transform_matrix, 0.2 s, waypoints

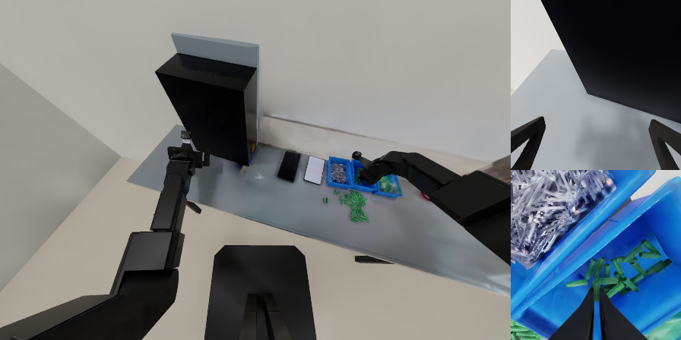R 539 -455 37, 13 -5 -99, 59 -79 12, 5. L 608 288 146, 84 13 -53, 4 -98 -18, 99. Base. Camera 219 27 655, 51 0 -86, 0 -100 0
right matrix: 0.793 0.594 0.134 0.539 0.604 -0.795 -0.055 -0.455 0.074 0.124 -0.989 0.037; gripper: 0.005
left matrix: 0.541 0.042 0.840 0.608 -0.127 -0.983 0.131 0.288 0.831 -0.178 -0.526 0.146; gripper: 0.099
base: 0.000 0.000 0.000

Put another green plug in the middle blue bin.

right matrix: 0.786 0.603 0.135 0.540 0.613 -0.788 -0.049 -0.454 0.077 0.121 -0.990 0.037; gripper: 0.035
